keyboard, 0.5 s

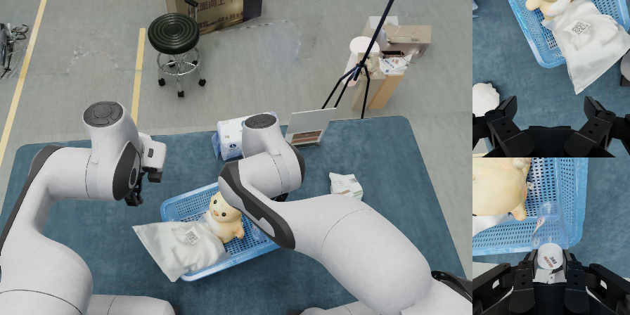R 89 920 299, 9 94 -33, 97 -1 25, 31. L -238 837 350, -2 100 -1, -6 -1 -100, 85. Camera 1142, 1 89 46, 100 -1 0

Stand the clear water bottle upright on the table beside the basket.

R> d100 r43 s12 e10 x31
